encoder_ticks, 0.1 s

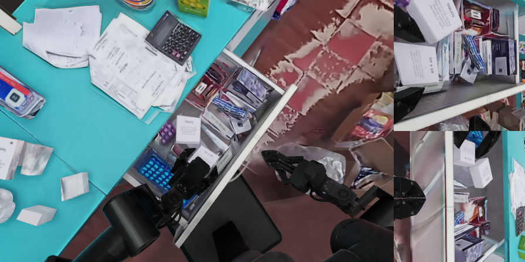R joints 79 -23 -17 -133 -15 -3 13, 165 -279 -63, 74 27 -62, 35 -94 0, 0. L joints -36 34 -70 -129 54 63 17, 261 -103 -66, 19 -60 -77, -95 -30 -1, 80. Camera 264 -71 753, 11 -8 -99, -54 -84 1
2948,1790,1856,530,1877,2018,2194,0,1640,2430,1249,582,2660,2765,2240,80

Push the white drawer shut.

2948,1790,1856,530,1877,2018,2194,0,1629,2439,1323,525,2756,2835,2282,81
